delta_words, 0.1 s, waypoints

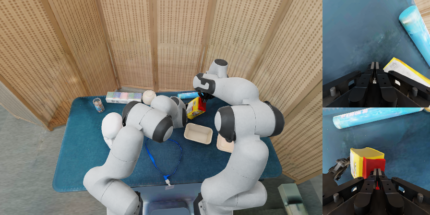R 273 1021 769, -8 100 1, 99 8 -7, 2. L 147 1171 775, 27 88 39, 60 -47 64, 1. Camera 1198, -1 82 57, 100 1 0

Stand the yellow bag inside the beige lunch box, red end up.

R left 34 up 5 near 1 tipright 3 close 2 L left 3 up 4 tipaway 0 close 1
